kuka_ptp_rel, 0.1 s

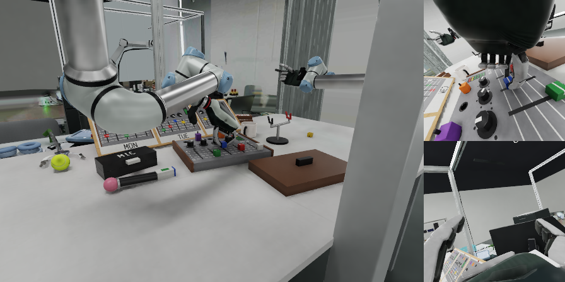R joints 85 -81 83 -190 -81 5, 771 -800 395, 59 71 37, 80 -53 -27, 94, tips 37 78 213, 34 190 206, 11 102 144, -14 105 142, -31 108 141. L joints -33 -147 -87 33 134 154, 427 -50 62, 17 -4 -98, -21 -98 0, 23, tips -28 101 210, -31 138 211, -14 98 148, 10 103 143, 26 109 141. Camera -361 557 398, 78 -54 -31, -57 -82 0

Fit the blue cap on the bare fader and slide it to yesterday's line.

R: GRIP(94.0)
L: PTP_REL {A1 0.02, A2 -0.01, A3 0.05, A4 0.00, A5 -0.02, A6 0.01}
L: GRIP(0.0)
